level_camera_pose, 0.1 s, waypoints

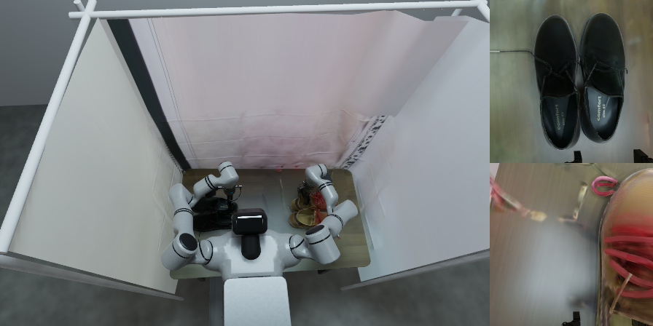R 328 1394 557, -1 100 2, 29 2 -96, 64. L -64 1275 489, 1 100 0, 4 0 100, 65. Camera 1452, 0 87 48, 100 -1 0
R582849389499600502529502404064 L484819372501600500504500600065

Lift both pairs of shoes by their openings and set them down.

R582849389499600502530502405065 L484819373501600501505499600066
